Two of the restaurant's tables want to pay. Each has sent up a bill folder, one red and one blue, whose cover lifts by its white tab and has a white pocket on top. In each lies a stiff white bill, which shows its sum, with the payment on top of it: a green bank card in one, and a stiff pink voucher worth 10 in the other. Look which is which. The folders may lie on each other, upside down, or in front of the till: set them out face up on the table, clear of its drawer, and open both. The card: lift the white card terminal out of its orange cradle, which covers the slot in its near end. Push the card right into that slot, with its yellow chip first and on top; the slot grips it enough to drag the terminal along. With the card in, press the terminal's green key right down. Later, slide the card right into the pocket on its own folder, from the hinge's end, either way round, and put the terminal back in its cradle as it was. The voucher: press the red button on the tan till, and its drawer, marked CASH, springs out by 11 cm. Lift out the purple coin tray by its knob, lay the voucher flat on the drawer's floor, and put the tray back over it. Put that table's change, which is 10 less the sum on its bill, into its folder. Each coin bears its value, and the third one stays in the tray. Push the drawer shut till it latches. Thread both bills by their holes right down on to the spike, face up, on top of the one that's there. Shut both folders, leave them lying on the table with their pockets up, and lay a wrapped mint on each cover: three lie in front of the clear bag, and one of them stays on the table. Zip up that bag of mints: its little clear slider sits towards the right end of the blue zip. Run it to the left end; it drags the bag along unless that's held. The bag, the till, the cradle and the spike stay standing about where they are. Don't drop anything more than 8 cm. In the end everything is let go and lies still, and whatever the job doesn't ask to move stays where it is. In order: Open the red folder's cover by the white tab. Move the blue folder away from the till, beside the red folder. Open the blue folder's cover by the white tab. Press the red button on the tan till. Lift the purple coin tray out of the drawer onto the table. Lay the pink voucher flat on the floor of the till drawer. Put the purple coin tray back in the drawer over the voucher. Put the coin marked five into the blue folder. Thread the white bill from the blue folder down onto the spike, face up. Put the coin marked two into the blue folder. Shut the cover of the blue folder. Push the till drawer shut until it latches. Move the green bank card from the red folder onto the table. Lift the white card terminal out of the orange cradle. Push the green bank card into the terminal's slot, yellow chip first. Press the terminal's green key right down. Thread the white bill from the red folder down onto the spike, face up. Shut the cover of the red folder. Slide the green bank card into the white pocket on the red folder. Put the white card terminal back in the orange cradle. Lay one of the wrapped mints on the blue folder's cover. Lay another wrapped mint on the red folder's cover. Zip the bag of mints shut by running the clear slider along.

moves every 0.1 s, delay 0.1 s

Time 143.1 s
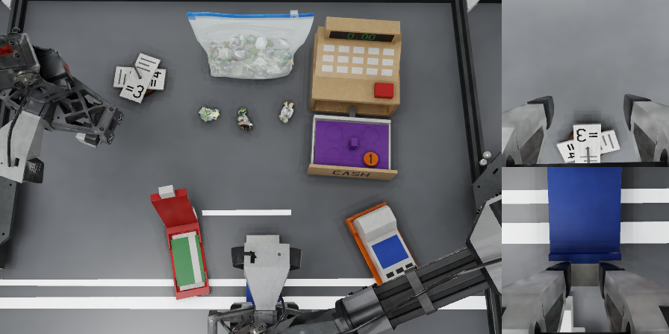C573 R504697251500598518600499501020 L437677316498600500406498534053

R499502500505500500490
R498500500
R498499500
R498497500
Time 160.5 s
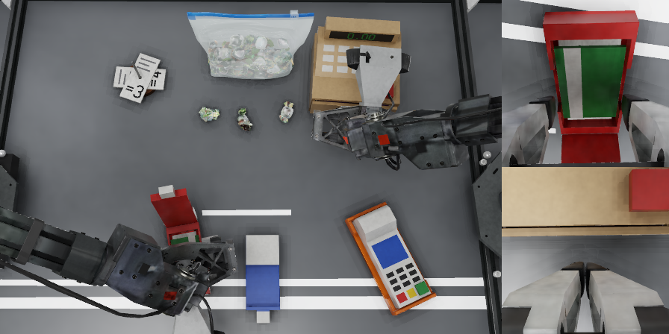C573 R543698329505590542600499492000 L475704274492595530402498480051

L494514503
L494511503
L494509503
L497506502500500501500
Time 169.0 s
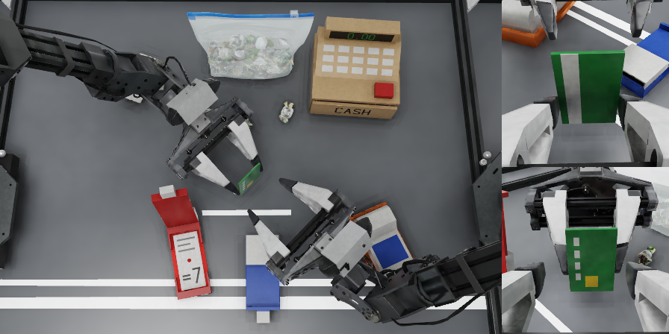C573 R505682294430510570571500571061 L501690301567532433430500429045

R501499501 L500502497
L500502497
R496500509 L500502497
R492501516501500500500 L500502497
R491502520 L500502497
R491502520 L500501498
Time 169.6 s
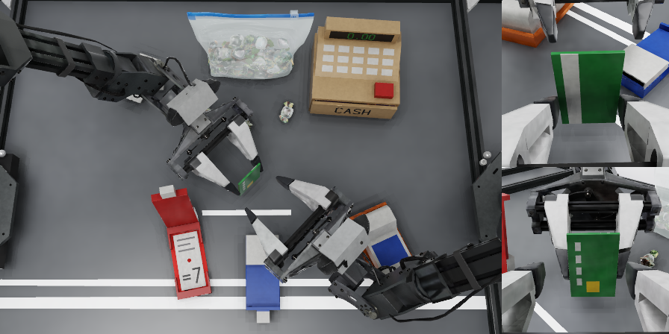C573 R504682296429510570570500572061 L501690301567531433430500429045

R491502517
R491501511
R492502510
R492501509
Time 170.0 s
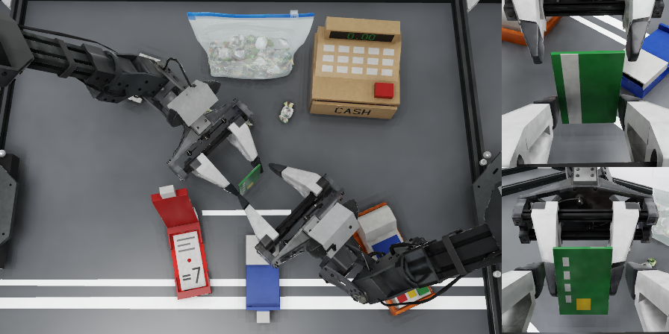C573 R501682300429509570570499571061 L501690301567531433430500429045

R493502509
R494501509
R496501507
R497500505
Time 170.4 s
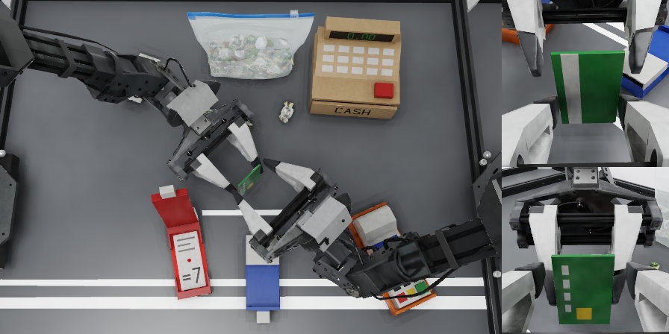C573 R499683302429509570570500571061 L501690301567531433430500429045

R498502502
R499501501501500500500
R499501501501500500460
R499500501501500500460
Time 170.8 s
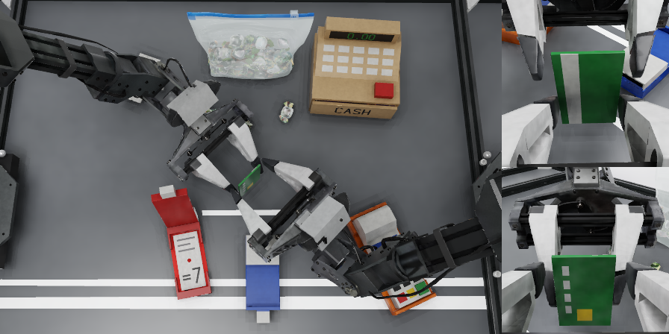C573 R499683302429509570570500571055 L501690301567531433430500429045

R499499502500500500460
R499499501500500500460
R499499502500500500460
R500500502500500500460
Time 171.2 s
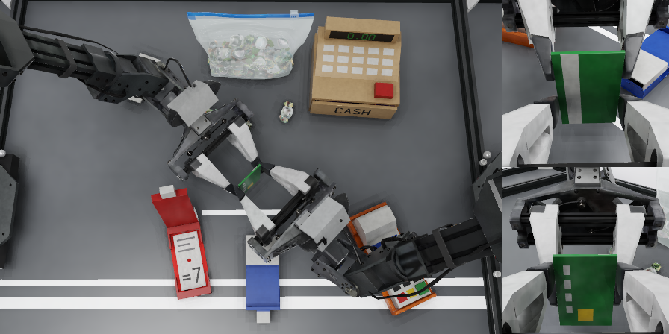C573 R498683302429509570570499572045 L501690301568531433430500429045

hold
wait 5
L499500500500500500517
L500501499500500500517
L500500500500500500515
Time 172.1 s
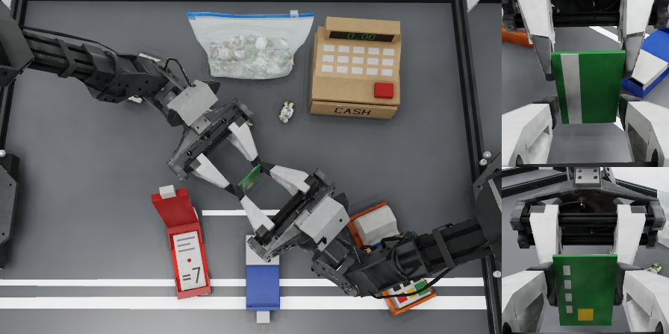C573 R498683302429509569570499572045 L501690301567531433430500429046

hold
hold
hold
hold
hold
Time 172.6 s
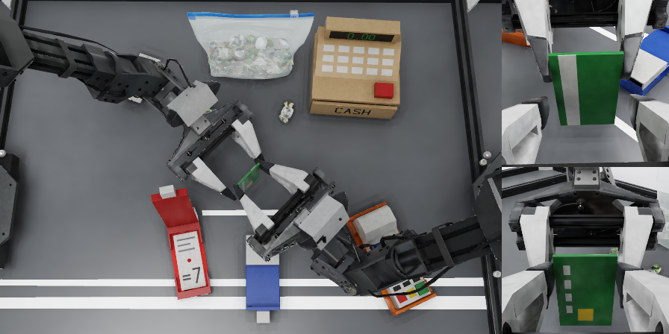C573 R498683302429509569570499572045 L501690301567531433429500429061

hold
R506497494 L492494508
R512495489 L484489516500499499500
R510496491495499495490 L476486526503497502500
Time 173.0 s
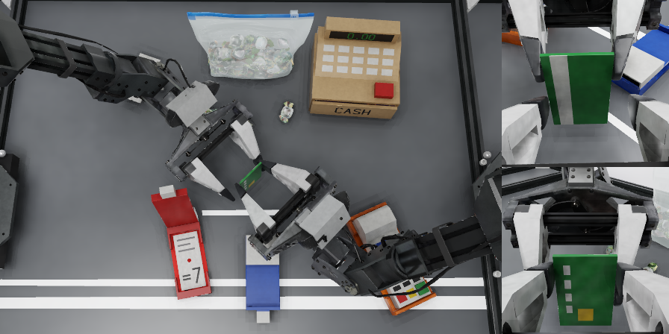C573 R499683303429510570570499571045 L499690301567531432429499430061

R507500495491498490490 L470487532506495506500
R502501499492499491490 L478490524505496505500
R503503502491499489490 L480495519508496508500
R503505502489498486490 L479498517510495512500
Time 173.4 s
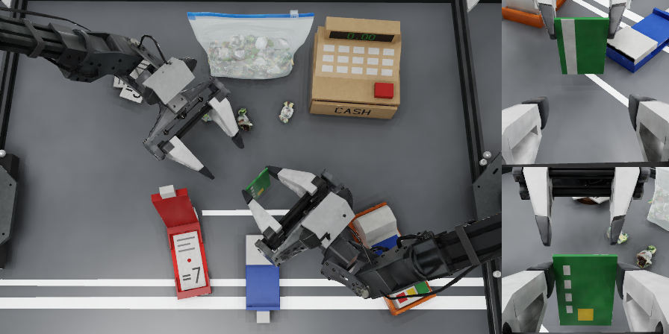C573 R502683300430520568569499572045 L492687309568536436431499427061

R501503501486497485490 L476499520512493515500
R498502501485497486490 L475499524513492516500
R498502500485497486490 L475500523514492516500
R498501500485497485490 L475500523514492516500
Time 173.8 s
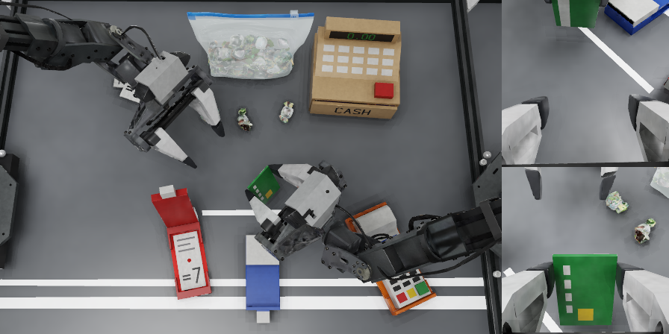C573 R503686301435546561566495575045 L484688314562557446437495422061

R498501498485497486490 L476500522514493515500
R497501498484497486490 L476500521514494515500
R497501498485497486490 L476500522514494515500
R496499499484498487490 L476500523514493516500
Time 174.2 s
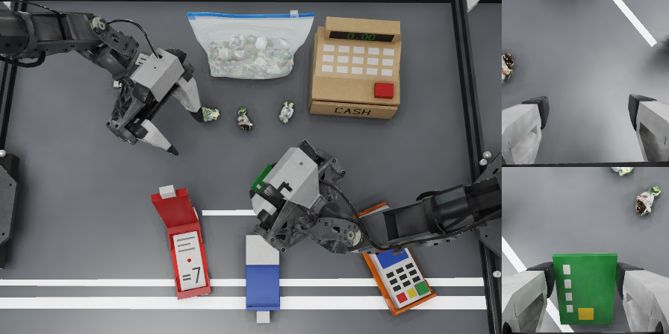C573 R505689302446568550562492578045 L475689321552576461445495417061

R496501498484499487490 L485499516510496510500
R496505498484499486490 L492499509506499504500
R497505498484499486490 L499499504504500500500
R497505498484499486490 L501499503
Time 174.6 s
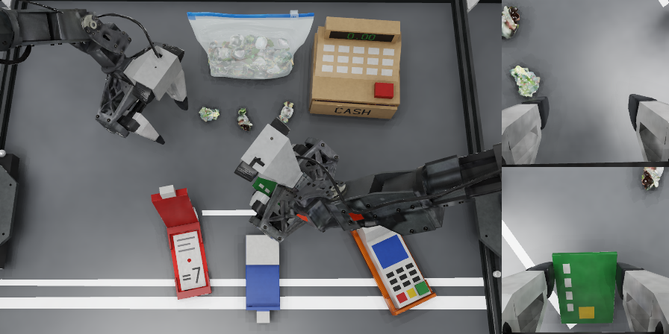C573 R506691302459583538558492581045 L470690325544584470449496414061

R496504498484499486490 L502498503
R496503498484499486490 L503498502
R496502498485499486490 L502498502
R496502499485499486490 L502498502
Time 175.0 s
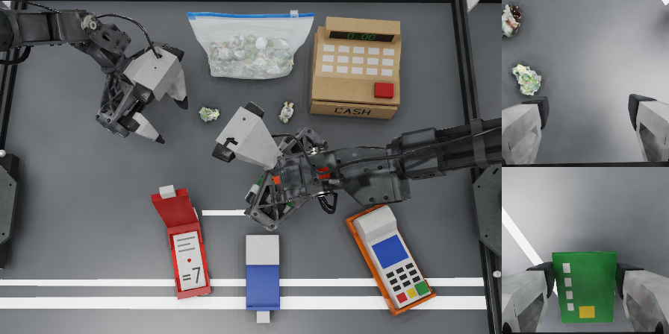C573 R508694302480596519554495584045 L470690325544585471449497414061

R496504500485498485490 L502497502
R496505500486498485490 L502498502
R495507500490499490490 L502498502
R494507499494499495490 L502498502
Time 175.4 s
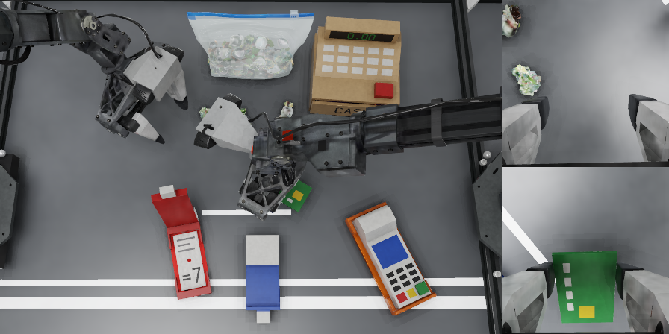C573 R509696303501600502552498586045 L470690325544585471449497414061

R494506498496499499490 L502498502
R493505499497498500490 L502498502
R494505499498499500490 L501498502
R493505500498499500490 L501498501
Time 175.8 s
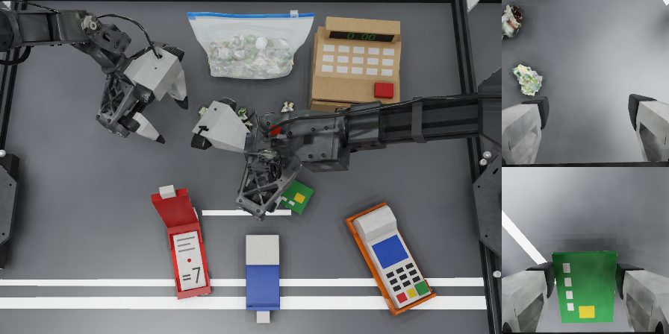C573 R510700302506600497551499586045 L470690326545585471449498414061

R493505500498499500490
R493502501 L501498501
R492499500
R492496500
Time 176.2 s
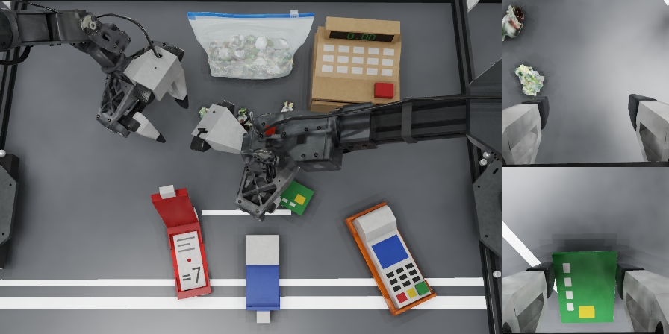C573 R511702302509599496550499586045 L471689326545585472449498414061

R493497501
R492497500
R492497501
R492497500
R492497500
R493497500
R492497500
R493497501
R492497500
R492497501
R491503499500501502490
R489510496
R489507497
R490502497500500503490
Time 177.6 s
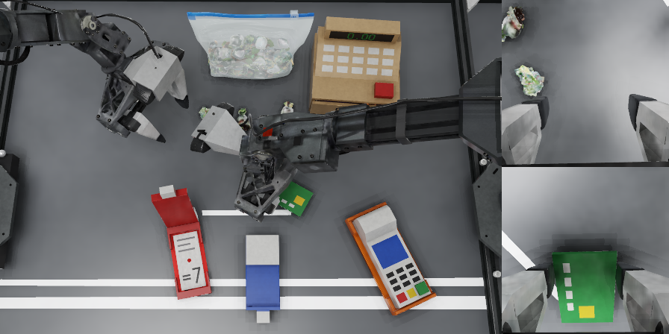C573 R510704302510599496551499586045 L471689326545585472449499414061

R493499499500500502490
R496500500
R495500500499501502514
R495500499499501502513
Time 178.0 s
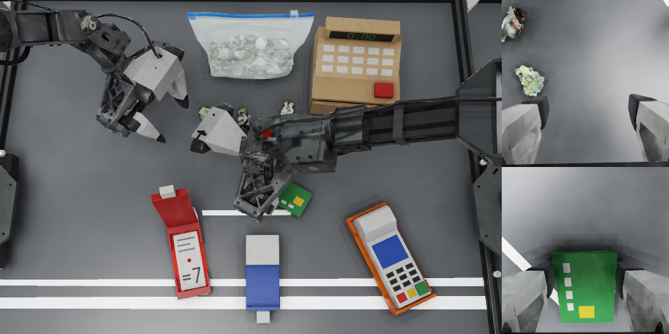C573 R510705302510599495552499586046 L471689326545585472449499414061

R496500499500500501511
R496500498
R495500498
R495500498
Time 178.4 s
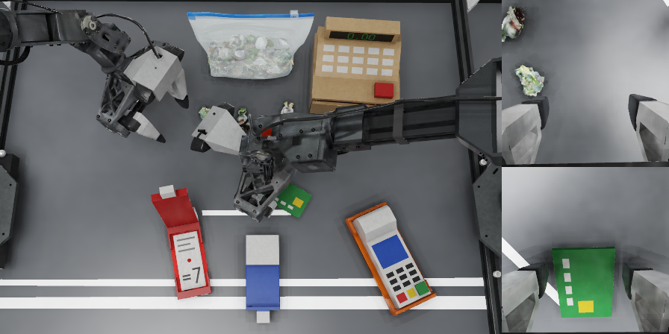C573 R510705302510599495552499585056 L471689326545585472449499414061

R495500499
R495500498
R495499499
R496500499
R496500499
R494485498500500503500
R493470497500500504500
R492458496500500505500
R505461490500504504500
R520471484499508502500
R532481480498511500500
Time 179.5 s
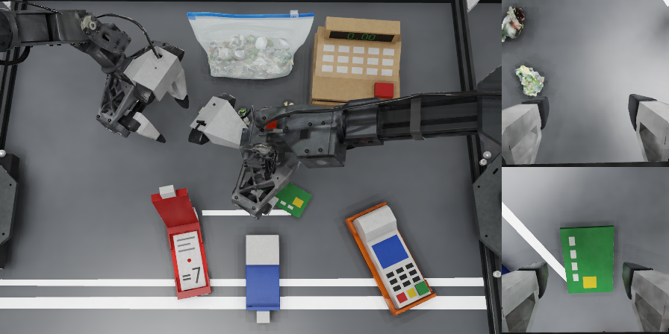C573 R510697301508600495554500584056 L471689326545585472449499414061

R525487484499508500500
R526489483499508500500 L511503495
R531490481498510500500 L522506490
R536490478498512500500 L529509484
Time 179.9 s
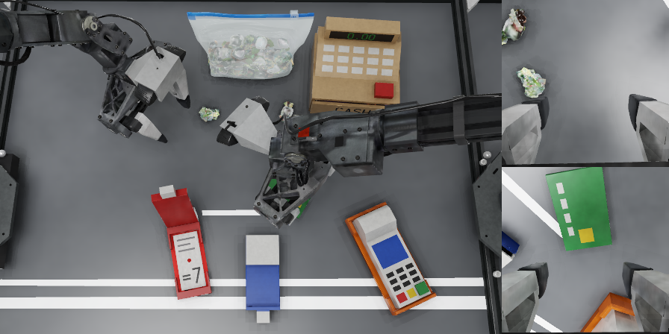C573 R519693296509599493564500577056 L471689326545585472449499414061

R527492483498509500500 L523509486
R527493483499509500508 L523508488
R532494482499511500508 L525508487
R536492479498513500505 L529509484
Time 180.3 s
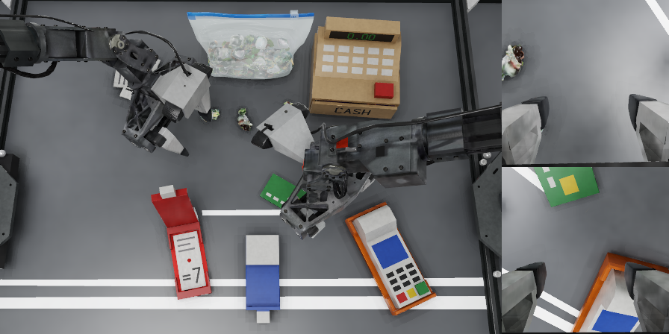C573 R531690290509599490575500566061 L481691320545585472449499414061

R528494483498509500500 L523507486
R529495483498509499500 L522507487
R534496481498511498500 L523507488
R537495479498512498500 L527508487
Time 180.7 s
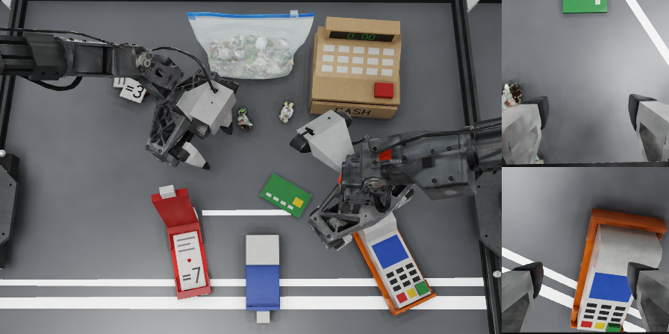C573 R540688285508599488582501557064 L489693315545585472449499414061

R527497484499508499500 L520507487
R522508489499506499500 L520506488
R519517491499505499500 L520506490
R517519492499505499500 L521506490
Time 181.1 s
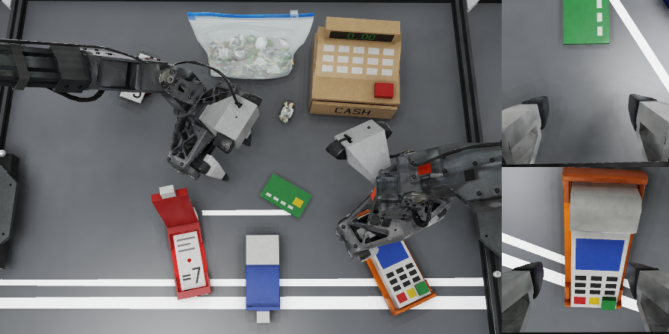C573 R550688279507599485589500545064 L497695311545585472449499414061

R513514493500503499500 L515505492
R508508496 L513504494
R505504497 L511504496
R504503498 L511503496
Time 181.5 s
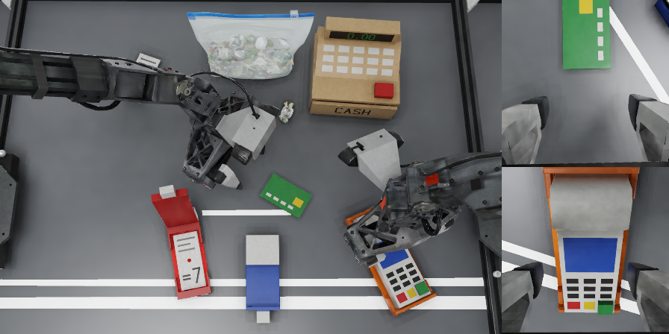C573 R553691277507599485591500542064 L502696308545585472449499414061

R503502499 L510502496
R503502499 L509503495
R504502499 L508503496
R504502499 L508502496
